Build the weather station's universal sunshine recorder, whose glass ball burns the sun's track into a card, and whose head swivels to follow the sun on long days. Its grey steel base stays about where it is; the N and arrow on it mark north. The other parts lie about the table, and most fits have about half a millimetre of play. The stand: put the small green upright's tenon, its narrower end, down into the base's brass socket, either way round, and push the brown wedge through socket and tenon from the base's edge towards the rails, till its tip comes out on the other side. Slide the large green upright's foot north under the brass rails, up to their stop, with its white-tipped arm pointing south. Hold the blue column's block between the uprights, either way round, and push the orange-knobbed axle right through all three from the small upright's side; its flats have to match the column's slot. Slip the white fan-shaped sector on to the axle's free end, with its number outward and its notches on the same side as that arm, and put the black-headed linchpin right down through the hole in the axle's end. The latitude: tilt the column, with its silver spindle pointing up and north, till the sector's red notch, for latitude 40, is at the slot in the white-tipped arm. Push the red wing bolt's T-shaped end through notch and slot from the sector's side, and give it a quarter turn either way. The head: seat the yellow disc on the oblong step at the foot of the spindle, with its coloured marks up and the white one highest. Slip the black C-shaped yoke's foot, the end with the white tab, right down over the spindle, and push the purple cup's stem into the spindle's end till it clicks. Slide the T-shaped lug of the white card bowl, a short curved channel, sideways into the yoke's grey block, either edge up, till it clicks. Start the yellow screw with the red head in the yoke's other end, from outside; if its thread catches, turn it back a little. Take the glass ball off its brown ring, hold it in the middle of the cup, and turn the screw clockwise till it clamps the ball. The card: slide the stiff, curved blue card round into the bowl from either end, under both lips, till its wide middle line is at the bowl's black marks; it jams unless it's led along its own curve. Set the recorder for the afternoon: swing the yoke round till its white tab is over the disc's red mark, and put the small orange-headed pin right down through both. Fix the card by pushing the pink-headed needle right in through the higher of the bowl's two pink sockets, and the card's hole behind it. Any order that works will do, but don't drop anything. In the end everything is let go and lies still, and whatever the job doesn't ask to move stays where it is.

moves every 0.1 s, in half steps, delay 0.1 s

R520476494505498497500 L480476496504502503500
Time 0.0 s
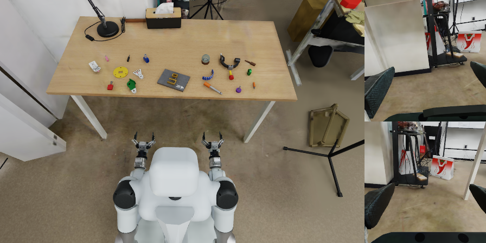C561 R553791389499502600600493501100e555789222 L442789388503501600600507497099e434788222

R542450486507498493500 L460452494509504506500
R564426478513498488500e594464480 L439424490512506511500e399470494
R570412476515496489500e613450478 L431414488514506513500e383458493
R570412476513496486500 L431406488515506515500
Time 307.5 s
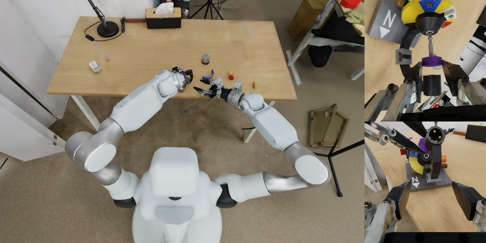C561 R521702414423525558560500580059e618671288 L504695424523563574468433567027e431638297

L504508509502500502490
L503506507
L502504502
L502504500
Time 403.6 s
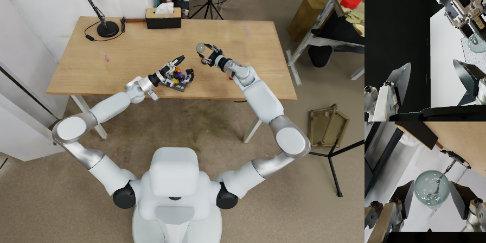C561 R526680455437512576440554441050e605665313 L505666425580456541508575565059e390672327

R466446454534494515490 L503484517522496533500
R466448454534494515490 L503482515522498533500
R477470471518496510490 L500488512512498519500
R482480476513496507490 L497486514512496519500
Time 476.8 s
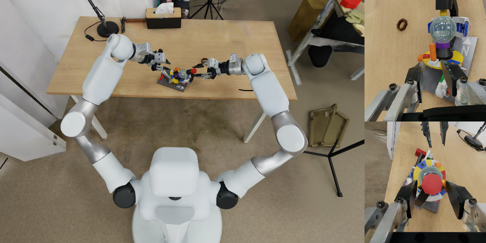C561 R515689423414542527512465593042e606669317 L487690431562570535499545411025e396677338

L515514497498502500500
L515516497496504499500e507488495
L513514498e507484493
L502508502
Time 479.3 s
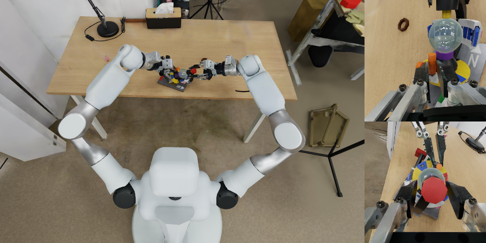C561 R510692424413541527511463592038e605669319 L494698433560567542505550414010e395673334

R500500500500500500481
R500500500500500500489
R500500500500500500489
R500500500500500500489
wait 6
L504498499
L507496497
L509494496
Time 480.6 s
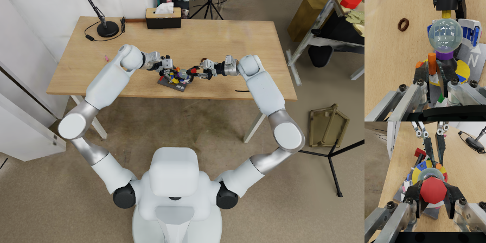C561 R510692424413541527511463592027e605669319 L494698433560568542505550414010e395673333

L509492496
L509494496e510484492
L505496497e508484491
hold
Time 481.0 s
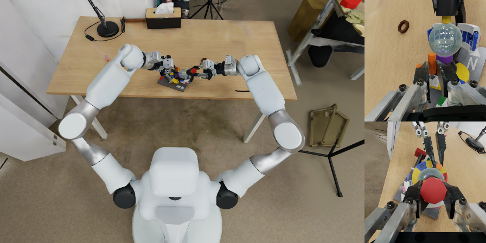C561 R510692424413541527511463592027e605669319 L496697433561567542505550413010e396672333

hold
hold
R500500500496502501490 L502500500
R500500500493506503490 L502500502
R500500500489510506490 L503502505500502502491
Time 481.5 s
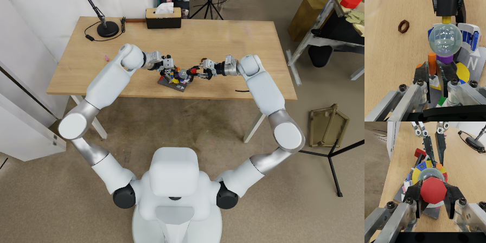C561 R510692424413541527512464593027e605669319 L496697433560567542505550414010e396671333

R500502500484514509490 L505502505
R500502500480518510490 L505502507498504502491
R500500500478518510490 L502504511e518486502
R500500500480518510490 L502506513500502502491e516486499
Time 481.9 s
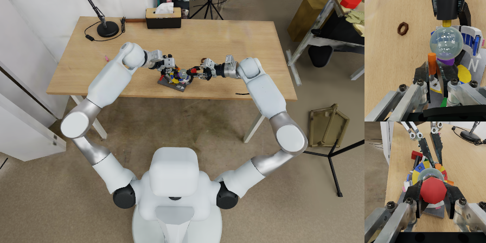C561 R510692425414540531524477594027e606669317 L497696433561568540502550413010e398670334

R502502500480520510490 L500506512
R502502500478520510490 L502504511500502502491
R502502500478518510490 L502506511
R502502500480518510490 L502506511498502500491
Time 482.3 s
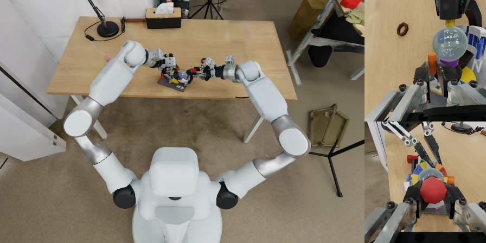C561 R511692425415539537538494593027e608669313 L498697435561569540500550413010e401668334

R502502500480520510490 L504508511498504502491
R502502500478520510490 L504508509
R502502498478518510490 L502508509500502500491
R502502498480518510490 L502508509
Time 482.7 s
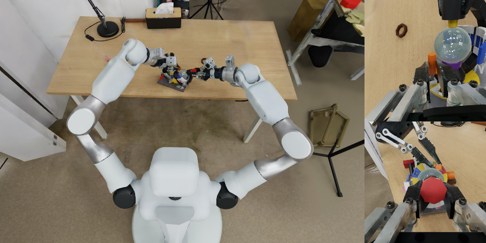C561 R511692425418539542550512586027e609668310 L499698436561570537498549413010e403669336

R502502498479518512490 L504508509500502500491
R502502500477518512490e488478479 L504510509498504502491
R502502500478518510490e480470478 L505510507
R502502498482516507490 L503508507
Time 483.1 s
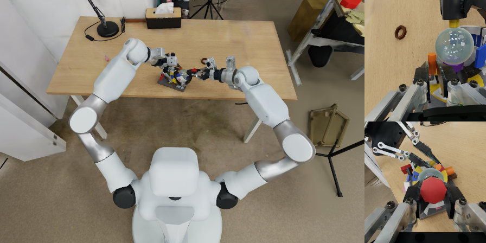C561 R511692425421539547559530575027e609667308 L501699437562570536495549413010e404669337

R500502498484514507490 L501508506500502500491
R500502498487510503490 L501508504
R500502498491506502490e482478488 L499506504
Re484482489 L499506504
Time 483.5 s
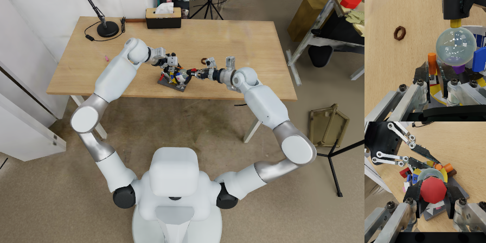C561 R511692425423540550564539566027e607664305 L501699437562570535494549413010e405669338

L499504504
L499504504
L499504504
L499504504
hold
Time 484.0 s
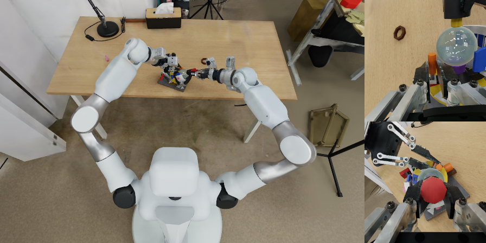C561 R511692425423540550564540566027e605662304 L501700437562570535494549413010e405670338

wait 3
L496502501496500497491
L493504505495498495491
L493506507495498495491
L493506505495498495491
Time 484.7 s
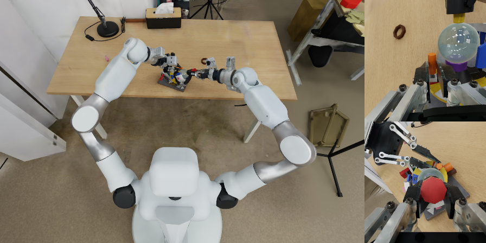C561 R511692425423541550564540565027e605662304 L500700438563569534496547412010e405671339

L491506504495498493491
L489508506495496493491
L493506505
L495506503
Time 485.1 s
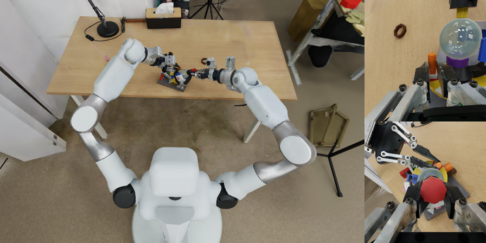C561 R511692425423541550564540565027e605662304 L499701439566568533499545410010e403672340

L495506503
L495506503
L495506503
L495506503
L495504503
L495504503
L495504503
L495504503
L497504504
L497504504
L495504503
R500500500500500500514 L498502502500500500514
R500500500500500500512 L500500500500500500507
R500498500500500500509 L500500500500500500505
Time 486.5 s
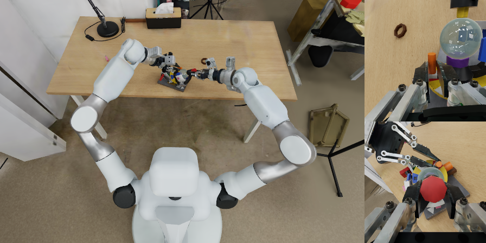C561 R511693425423541550564541565033e605661304 L499702439566568533499544410014e403672340

Re493494496 L507490495
R516488491 L488470487503500496500
R534478482 L469452481503498496500
R531488466501494504500 L453440490504488493500
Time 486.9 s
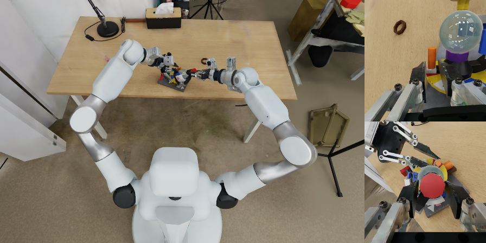C561 R513692424424541549564540565038e606661302 L496701439566567534501544410017e401673338

R519506455502488509500 L453440503504480491500
R510516463500490508500e513506478 L465456501504484493500
R505512456504486511500e513506474 L467458501504482493513
R505512444508482512500 L458456508504476489513
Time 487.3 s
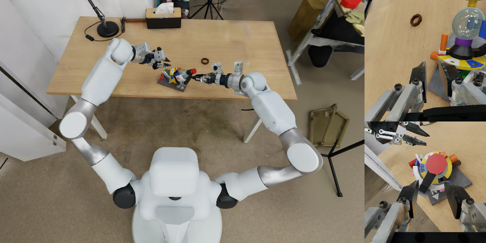C561 R517692416418536544557542571038e611665297 L486692440564564544515545412019e395672332

R508514453506486511500 L462458507504480489509
R506506458506488509522 L462464505504480491500e481484462
R505498456511488508522e519518475 L456462507504474489500e481480455
R506500473507494506516e508506479 L460468504504480493500
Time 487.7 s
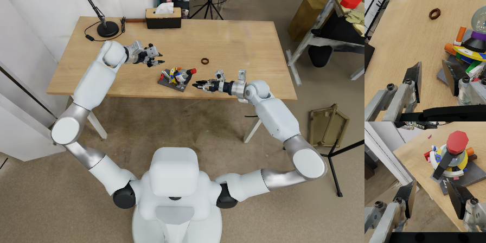C561 R518693406411528537546541579050e616670294 L476686444559558556535544417029e390671327

R502502488 L462474505504480491500
L453472511504472489500
L465474503504482491500e493480462
Re488484498 L471474502504482491500e498474459
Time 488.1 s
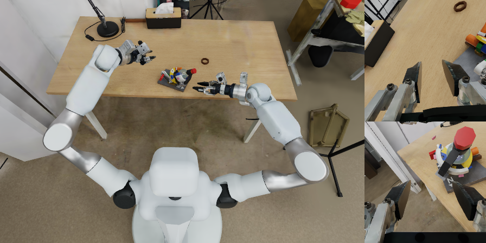C561 R518693404411526536544540580060e617671291 L465683447551553567552543426029e385671321

Re486482497 L449476512504472491500
L464482505504482493500
L466486505504482491500
L455484511505472487500e497484465
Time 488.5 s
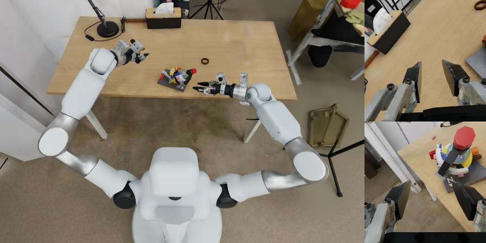C561 R518694404410526536544540580060e616669291 L455681450542549576566540437029e383669315

L468484506504482491500e508470463
Re484482497 L466488505505480495500
Re482478496 L451490512504472489500
L466496505504482491500
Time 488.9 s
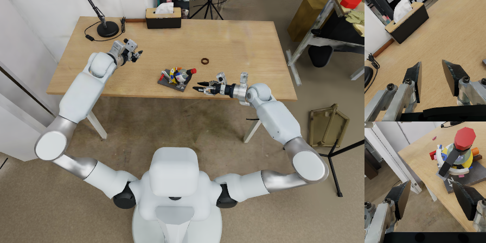C561 R518693404410525536544541580060e615668291 L447679453533545583578537449029e383667311

L470496506504482491500e511478476
L457498512505472487500e518470473
L464494507503480495500
L468502508504482493500
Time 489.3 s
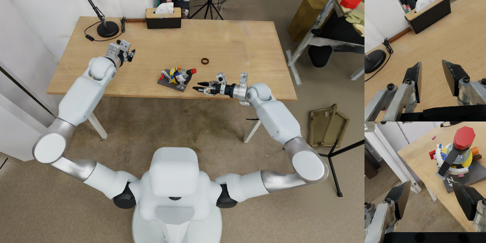C561 R518693404410526536544541580060e614667291 L436681456519542589589531466029e383665307

Re486484499 L452504515504472489500
Re486484499 L465506509504482491500e522472484
L467512510504482491500e528468485
L451508512504472491500
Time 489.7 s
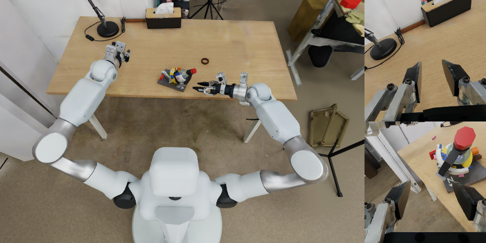C561 R518693404410526536544540580060e612665290 L426685459507539592595525482029e385664306

L465508509504480493500
L469516510504482493500
L454522513504474489500e514492511
L463522513502478490500e516490509
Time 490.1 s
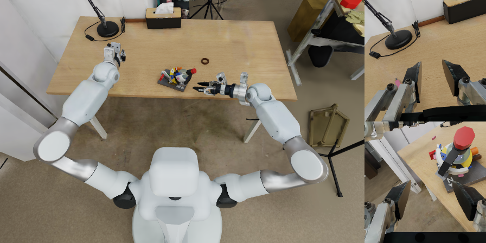C561 R518693404410526536544541580060e612665290 L415688461492537592598519500029e387662307

Re488488500 L467522514504480491500
Re488486500 L456524516504474489500
L461526512502478490500
L465524513504480491500
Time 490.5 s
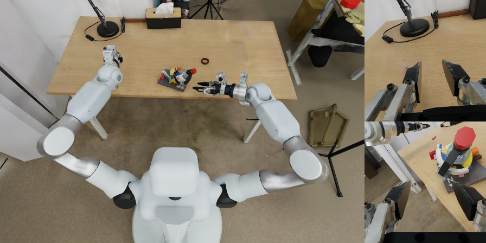C561 R518693404410526536544540580060e611663290 L406696464479538590598513518029e389662311

L456528516506476489500
L460534514504478491500
L462534515504478491500
L464532515504478491500e495526534
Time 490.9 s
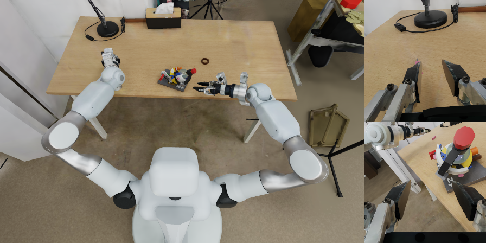C561 R518693404410526536544541580060e611663290 L396703466466537586594506534029e390664317

L471532514502482492500e491532533
L477522512504488493500
Re490490500 L488516508505492495500
Re490490500 L497516504503496496500
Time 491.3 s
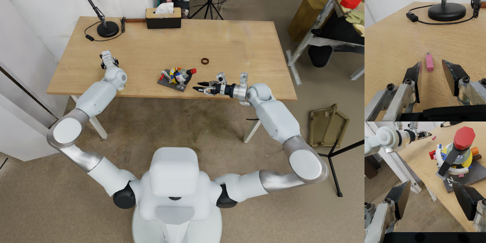C561 R518693404410526536544541580060e611663290 L390711468458538582589502545029e389669322

L502516502
L502512502e487520505
L502510502503498496500e484522507
L506510501
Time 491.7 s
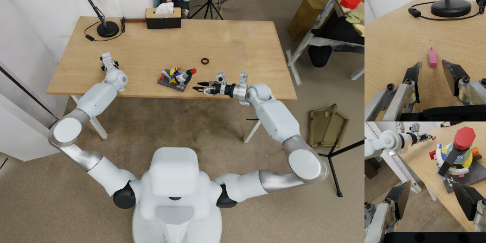C561 R518693404410526536544540580060e610662290 L388715469457538582589501547029e387671324

L510504502
L504504503
L504502503
L506496501
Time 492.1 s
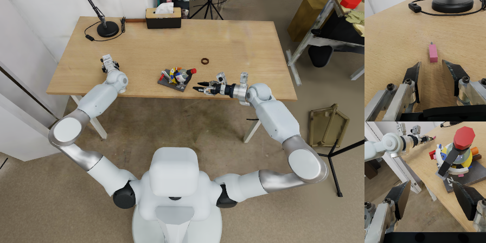C561 R518693404410526536544541580060e610662290 L388718469456538581588501547029e386673325

L506492501
L506490501
L506490501
L505490503
L506490501
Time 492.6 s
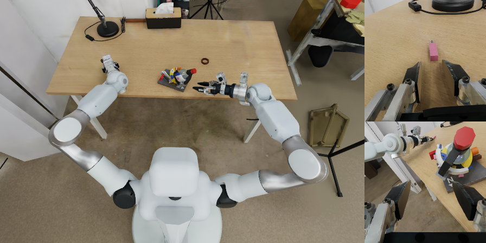C561 R518693404410526536544541580060e610662290 L388718469457538581588500547029e386673325

L504492501
L504494501
hold
hold
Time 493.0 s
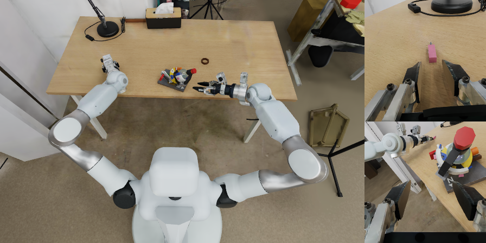C561 R518693404410526536544541580060e610662290 L389717469457538582588500547029e387673325

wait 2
L495502513
L491504523
L489508524
L490508518
L493504515
